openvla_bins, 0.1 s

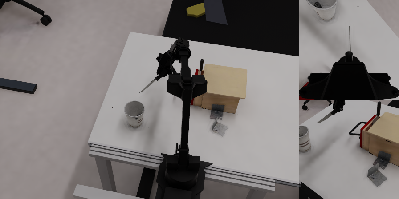R 44 -98 1328, -39 63 67, -55 -75 38, 12. Camera 1118, -1 -62 -79

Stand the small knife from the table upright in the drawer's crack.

134 126 123 136 131 118 0
